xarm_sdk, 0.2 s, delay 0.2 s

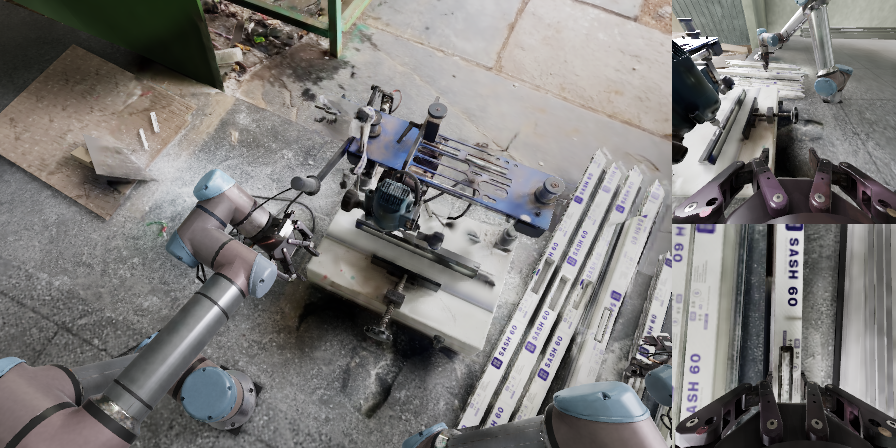R 537 -675 36, 0 1 -100, 10 99 1, 41. L 351 228 305, 0 -67 -74, -100 0 0, 65. Camera 69 15 1253, 39 19 -90, 44 -90 0
right.set_servo_cartesian([536.9, -675.2, 36.1, 179.6, -0.2, 174.0])
right.set_gripper_position(402)
left.set_servo_cartesian([351.2, 228.4, 304.8, -180.0, -42.3, -90.1])
left.set_gripper_position(633)

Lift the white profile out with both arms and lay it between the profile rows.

right.set_servo_cartesian([535.1, -675.5, 50.5, 179.6, -0.1, 173.9])
right.set_gripper_position(624)
left.set_servo_cartesian([351.2, 228.7, 304.8, -180.0, -42.4, -90.0])
left.set_gripper_position(637)
